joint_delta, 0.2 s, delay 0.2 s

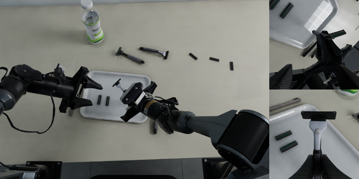R joints 51 104 -36 11 -25 -12, 275 11 76, 57 57 -59, 75 -66 9, 12. L joints -4 88 -46 -57 62 -9, 246 120 163, 4 -73 -68, 58 -53 61, 64. Camera -6 -13 863, 36 0 -93, -2 -100 -1

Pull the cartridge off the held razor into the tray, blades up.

R529576553496193250488 L416569440488419436499
